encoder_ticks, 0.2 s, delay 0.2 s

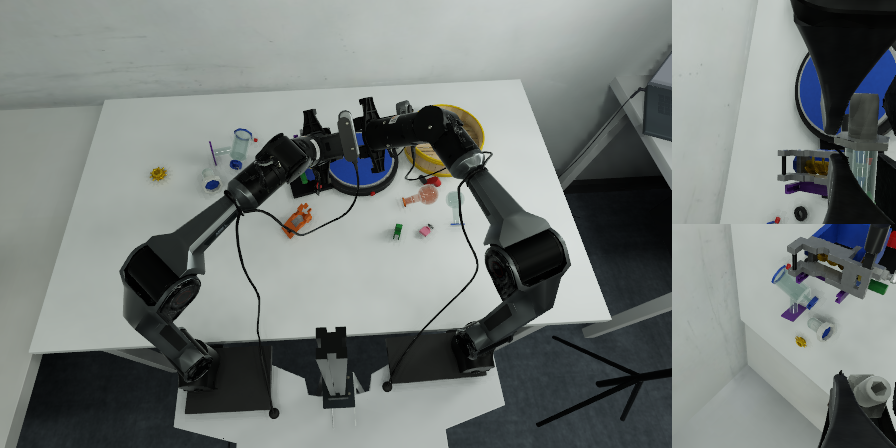R joints 19 94 -88 37 50 72, 386 -51 284, 43 65 -63, -74 -14 -65, 27. L joints -44 98 -95 19 46 36, 384 -12 275, 66 -33 -68, -75 -15 -65, 16. Camera -144 -4 924, 46 -1 -89, -6 -100 -1
2261,3112,1051,2471,2613,2873,27,1544,3165,969,2263,2568,2458,16

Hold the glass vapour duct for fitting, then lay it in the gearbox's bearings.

2261,3114,1051,2470,2613,2873,0,1544,3165,969,2263,2568,2458,0
